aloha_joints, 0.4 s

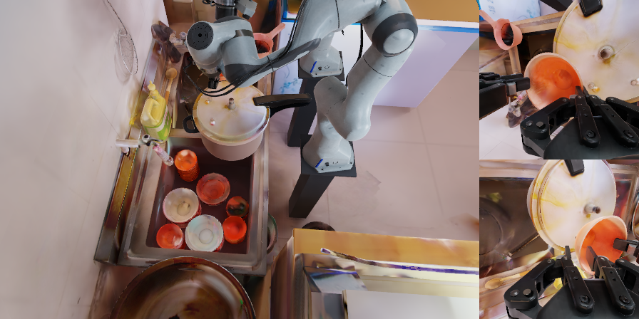R joints 15 -16 14 -128 28 125 18, 426 66 377, 6 42 -90, 5 90 43, 29. L joints 27 -21 -22 -129 -35 102 19, 440 175 365, -3 -43 -90, 6 90 -43, 3. Camera 314 939 1211, 2 -46 -89, -100 -7 1
[0.465, -0.370, -0.388, -2.258, -0.612, 1.783, 0.325, 0.04, 0.266, -0.274, 0.247, -2.233, 0.494, 2.188, 0.319, 0.33]

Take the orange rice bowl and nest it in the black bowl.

[0.465, -0.370, -0.388, -2.257, -0.612, 1.781, 0.325, 0.00, 0.273, -0.250, 0.253, -2.228, 0.499, 2.205, 0.310, 0.31]
